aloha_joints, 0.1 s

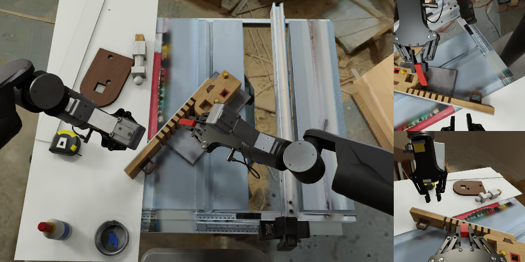R joints 84 48 -108 -109 73 7 -2, 453 45 139, 43 78 -45, 89 -44 10, 13. L joints -114 52 133 -90 -40 -12 -58, 429 175 112, -3 -48 -88, -89 42 -20, 22. Camera 172 32 909, 33 0 -95, 1 -100 0
[-1.998, 0.908, 2.327, -1.573, -0.703, -0.202, -1.015, 0.31, 1.475, 0.839, -1.888, -1.907, 1.281, 0.119, -0.040, 0.19]

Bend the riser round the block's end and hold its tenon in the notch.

[-1.944, 0.995, 2.279, -1.629, -0.566, -0.173, -0.993, 0.30, 1.534, 0.817, -1.868, -1.876, 1.367, 0.254, -0.027, 0.00]
